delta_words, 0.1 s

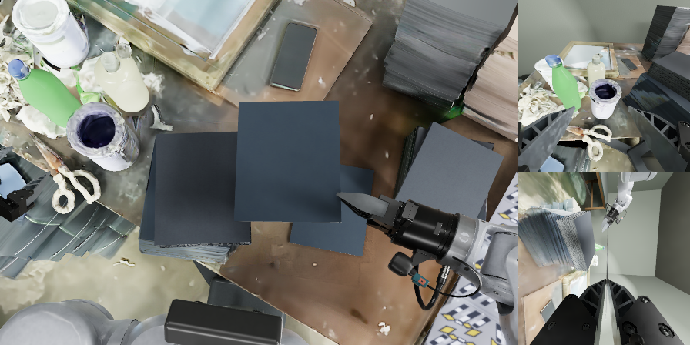R 125 675 128, -90 10 42, -9 -100 4, 1. L -394 768 201, 44 59 68, 85 -3 -52, 83. Camera 1010, 0 97 24, 100 0 0

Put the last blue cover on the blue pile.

R right 6 up 2 away 2 cw 1 tipright 1 close 1 L open 1
